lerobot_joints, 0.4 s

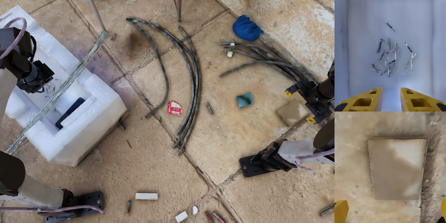R joints -46 83 53 -61 -1 26, 163 -515 78, 1 2 -100, -95 -32 -1, 94. L joints -4 105 96 -61 -16 -36, 421 367 179, 34 25 -90, 57 -82 -1, 17. Camera -3 -1 796, 33 -4 -94, -21 -98 -3
{"right_j1.pos": -45.9, "right_j2.pos": 83.3, "right_j3.pos": 53.5, "right_j4.pos": -61.0, "right_j5.pos": -0.7, "right_j6.pos": 25.6, "right_grip.pos": 100, "left_j1.pos": -4.3, "left_j2.pos": 105.1, "left_j3.pos": 95.7, "left_j4.pos": -61.2, "left_j5.pos": -15.5, "left_j6.pos": -36.1, "left_grip.pos": 18}

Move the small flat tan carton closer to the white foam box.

{"right_j1.pos": -45.8, "right_j2.pos": 83.7, "right_j3.pos": 53.4, "right_j4.pos": -60.7, "right_j5.pos": 0.4, "right_j6.pos": 26.4, "right_grip.pos": 100, "left_j1.pos": -4.3, "left_j2.pos": 105.1, "left_j3.pos": 95.7, "left_j4.pos": -61.2, "left_j5.pos": -15.5, "left_j6.pos": -36.1, "left_grip.pos": 17}
